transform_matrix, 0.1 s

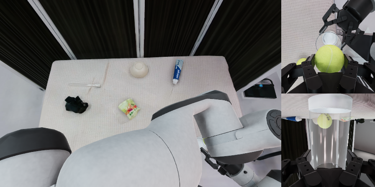R 271 -307 103, 64 77 1, -77 64 0, 71. L 275 -282 218, 1 -2 -100, -100 -2 -1, 58. Camera 181 11 858, 38 3 -92, 10 -100 1
right matrix: 0.005 -0.772 0.636 0.271 0.010 0.636 0.772 -0.307 -1.000 0.002 0.011 0.103; gripper: 0.071
left matrix: 0.020 -1.000 0.015 0.275 -1.000 -0.020 -0.017 -0.282 0.017 -0.014 -1.000 0.218; gripper: 0.058

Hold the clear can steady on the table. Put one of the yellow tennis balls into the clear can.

right matrix: 0.006 -0.773 0.635 0.271 0.009 0.635 0.773 -0.307 -1.000 0.001 0.010 0.103; gripper: 0.032
left matrix: 0.013 -1.000 -0.003 0.272 -1.000 -0.013 -0.003 -0.283 0.003 0.003 -1.000 0.218; gripper: 0.018
